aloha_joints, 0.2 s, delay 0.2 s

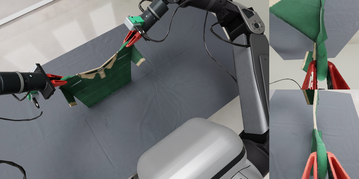R joints 52 142 -101 48 -61 -58, 542 -127 410, 4 82 -57, 100 2 9, 12. L joints -58 148 -104 -33 72 -133, 542 152 416, 8 -58 -81, 100 2 9, 12. Camera 218 67 926, 27 -19 -94, -58 -82 0
[-1.011, 2.577, -1.809, -0.577, 1.258, -2.320, 0.12, 0.915, 2.485, -1.760, 0.830, -1.059, -1.012, 0.12]

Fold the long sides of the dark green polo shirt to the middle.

[-1.008, 2.573, -1.809, -0.574, 1.256, -2.323, 0.00, 0.911, 2.484, -1.762, 0.829, -1.057, -1.012, 0.00]
